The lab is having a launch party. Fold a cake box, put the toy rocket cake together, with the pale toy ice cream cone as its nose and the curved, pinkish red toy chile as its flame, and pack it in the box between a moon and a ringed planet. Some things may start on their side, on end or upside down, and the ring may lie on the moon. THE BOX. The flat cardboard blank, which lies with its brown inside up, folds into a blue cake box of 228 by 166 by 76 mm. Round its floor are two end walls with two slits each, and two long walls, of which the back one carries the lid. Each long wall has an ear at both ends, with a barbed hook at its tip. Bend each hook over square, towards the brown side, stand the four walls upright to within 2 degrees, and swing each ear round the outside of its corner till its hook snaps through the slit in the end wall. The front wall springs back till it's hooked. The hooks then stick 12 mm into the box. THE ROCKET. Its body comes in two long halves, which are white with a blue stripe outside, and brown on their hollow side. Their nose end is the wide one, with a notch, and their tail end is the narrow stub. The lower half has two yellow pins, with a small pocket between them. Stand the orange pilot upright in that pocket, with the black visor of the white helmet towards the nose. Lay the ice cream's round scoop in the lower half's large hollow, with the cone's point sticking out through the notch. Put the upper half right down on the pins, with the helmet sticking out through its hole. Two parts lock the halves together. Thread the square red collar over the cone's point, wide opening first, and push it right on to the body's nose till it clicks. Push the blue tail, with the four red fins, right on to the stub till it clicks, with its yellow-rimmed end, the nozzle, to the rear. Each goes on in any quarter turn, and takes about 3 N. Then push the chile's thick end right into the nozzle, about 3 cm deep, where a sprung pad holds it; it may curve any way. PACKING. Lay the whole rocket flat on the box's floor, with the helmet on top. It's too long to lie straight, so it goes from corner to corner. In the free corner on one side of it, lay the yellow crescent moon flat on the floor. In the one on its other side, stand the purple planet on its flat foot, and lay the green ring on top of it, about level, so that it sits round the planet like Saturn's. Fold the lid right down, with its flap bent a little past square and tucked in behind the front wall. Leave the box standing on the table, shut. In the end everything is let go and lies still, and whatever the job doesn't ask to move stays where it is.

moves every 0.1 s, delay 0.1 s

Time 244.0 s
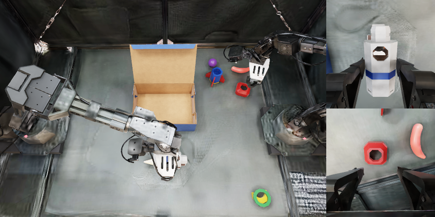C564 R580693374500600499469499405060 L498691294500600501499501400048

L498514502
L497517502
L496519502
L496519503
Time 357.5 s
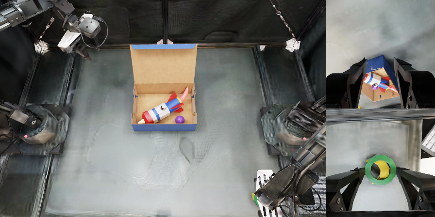C564 R576708264526597500503499600055 L431662381530594485544501590042

R498474500
R487471507499506501490
R478472514499511501490
R470478521498515501490
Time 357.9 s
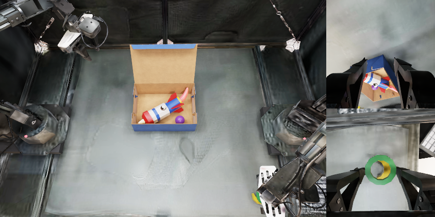C564 R575701266527596500506498600055 L431662381530594485544501590042

R468483524498516501490
R472487522499515502490
R473489523499515501490
R472489524500515501490
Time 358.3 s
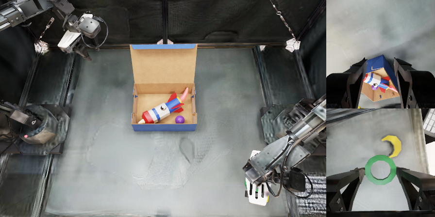C564 R566695275526596494525499597055 L431662381530594485544501590042

R473490524500515501490
R471490523499514501490
R469489524499515501490
R469490524499515501490
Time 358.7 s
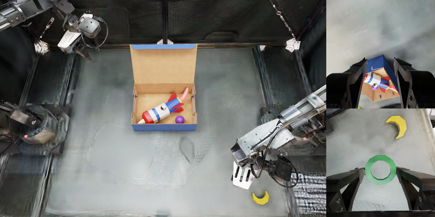C564 R557693285525596490541499591055 L431662381530594485544501590042

R470491525500514501490
R469491526500513501490
R468492528500514500490
R467494529500514500490
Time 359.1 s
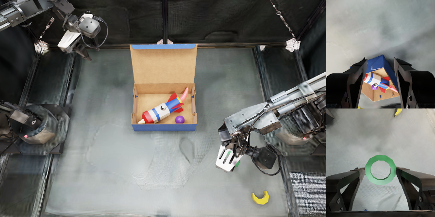C564 R548690294522596486557499582055 L431662381530594485544501590042

R467495529500513500490
R467495528500512500490
R476496519500508501490
R477497520500508501490
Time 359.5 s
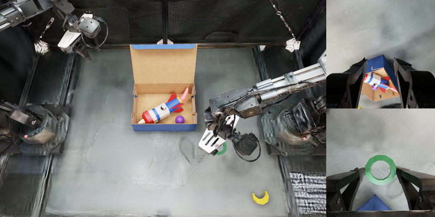C564 R537688306520596482570499572055 L431662381530594485544501590042

R474497523500509500490
R468497530500511500490
R477497521500507500490
R476498520500506501490
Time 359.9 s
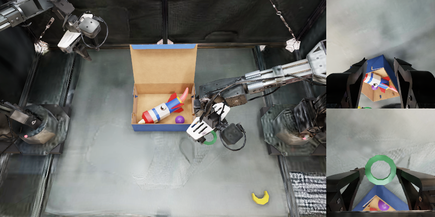C564 R530688314519596480577498564055 L431662381530594485544501590042

R473498522500507501490
R467498529501509501490
R477498522501506501490
R477499521501505501490
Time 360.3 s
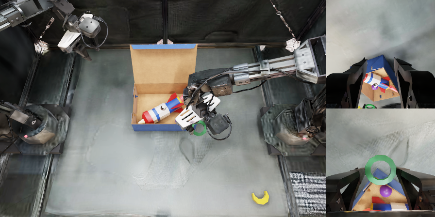C564 R523688321517596479581498558055 L431662381530594485544501590042

R476499520500505501490
R476499522500506501490
R479499520500505502490
R482499515500504502490
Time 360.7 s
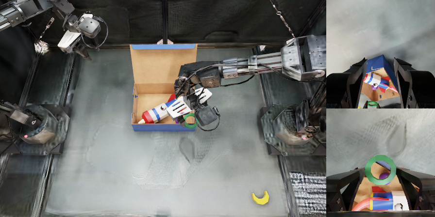C564 R517688328516596478585498553055 L431662381530594485544501590042

R484498512500503501490
R486498510
R488498509501502502490
R489498508
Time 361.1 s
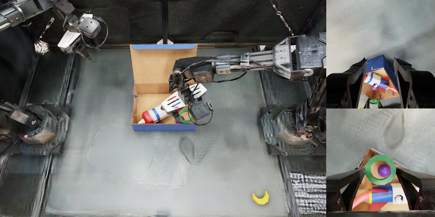C564 R513688332516596478586498551055 L431662381530594485544501590042

R489498507501502502490
R488498508
R490498508
R492497506
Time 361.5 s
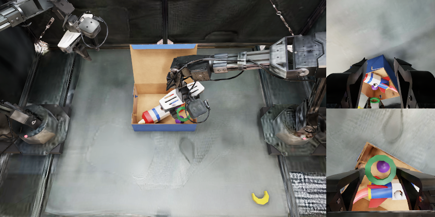C564 R511689334515596478587498550055 L431662381530594485544501590042

R494497502
R494497501
R495497501
R494497500
R494497500
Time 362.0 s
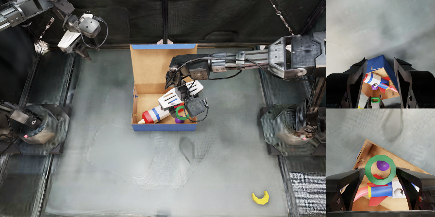C564 R510689335514597478587498549055 L431662381530594485544501590042

R496498500
R498498500
hold
hold
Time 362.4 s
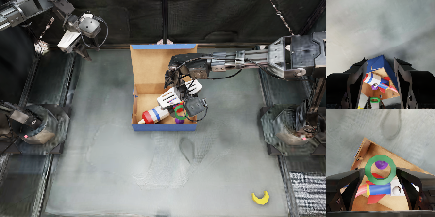C564 R509688335514597478587499549055 L431662381530594485544501590042

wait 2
R499502500499501500490
R499505499
R499512500499500501490
R499518500
R501524499
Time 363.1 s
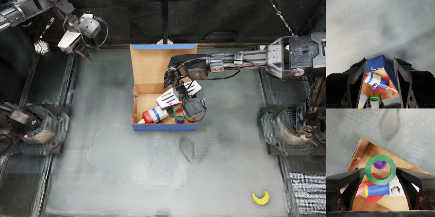C564 R508690335512597478587500548055 L431662381530594485544501590042

R503526499
R504519499
R504516499
R504515499
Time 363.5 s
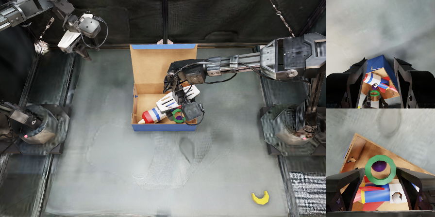C564 R507697335512597478588501548055 L431662381530594485544501590042

R504512499
R504511500
R504510499
R504511499
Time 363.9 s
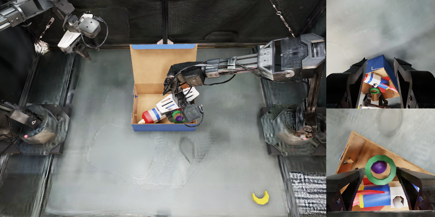C564 R507700335512597478588501548055 L431662381530594485544501590042

R505511499
R505511499
R505510499
R504509499
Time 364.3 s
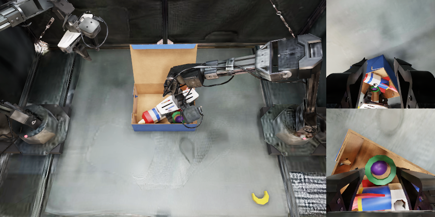C564 R507702335512597478588501548055 L431662381530594485544501590042

R504508500
R504506499
R504505499
R505504499
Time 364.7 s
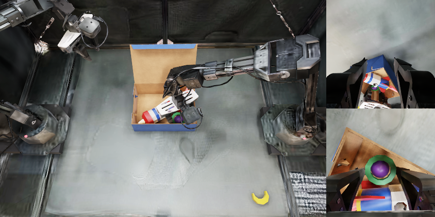C564 R507704335512597478588501548055 L431662381530594485544501590042

R505503499
R505503500
R505503499
R503502499
R502501500
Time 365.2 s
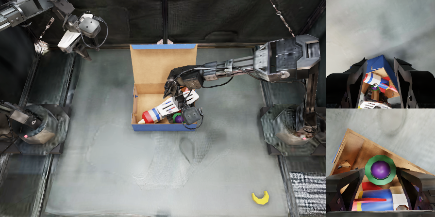C564 R508705335512597477587500549055 L431662381530594485544501590042

hold
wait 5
R501500500499500500514
hold
hold
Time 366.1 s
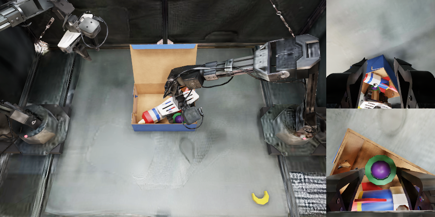C564 R508705335512596477587501549058 L431662381530594485544501590042

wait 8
R500498500
R500496500
R500493500
R499489501
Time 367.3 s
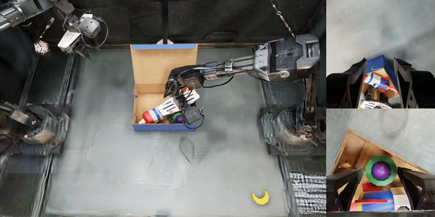C564 R509705335513596476587500549060 L431662381530594485544501590042

R498480501
R497472501
R495464501
R495460502
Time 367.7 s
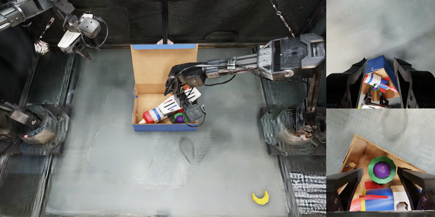C564 R510698334515596476587499549060 L431662381530594485544501590042

R498460498
R500463496502499502500
R509476485503496501500
R517487474503493501500
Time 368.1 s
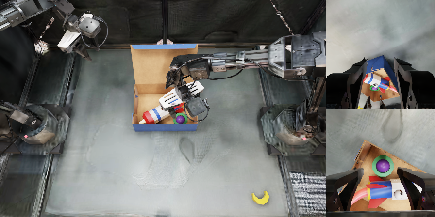C564 R511689334515596476587499549060 L431662381530594485544501590042

R519495469503493500500
R522500468503492500500
R524503468503491501500
R526505467504490501500
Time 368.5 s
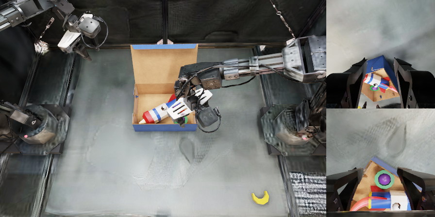C564 R518687325517597481582497557060 L431662381530594485544501590042

R517503477503493501500
R518503477502492501500
R522505475503491501500
R526506469503489501500
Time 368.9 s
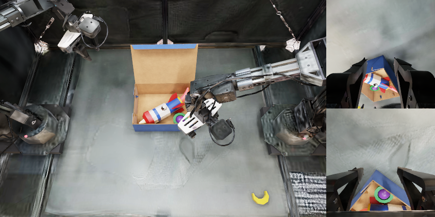C564 R526688316518597485577496564060 L431662381530594485544501590042

R518504477502492501500
R517503478502491502500
R521505475503489502500
R526506468503486502500
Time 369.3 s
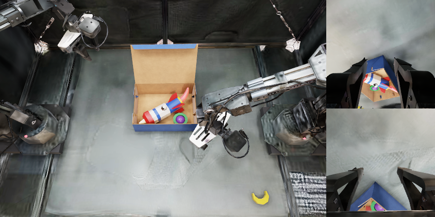C564 R533690308518598490569495572060 L431662381530594485544501590042

R528507466503484502500
R528507468502484503500
R525506472502486503500
R525506472502485503500
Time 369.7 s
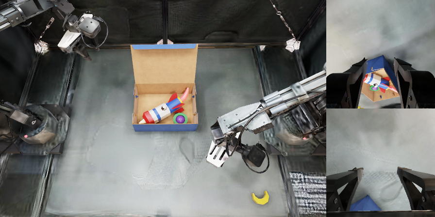C564 R543692298516599495555495583060 L431662381530594485544501590042

R525507471502484503500
R521506475501486503500
R522507475501485503500
R525507474501484503500
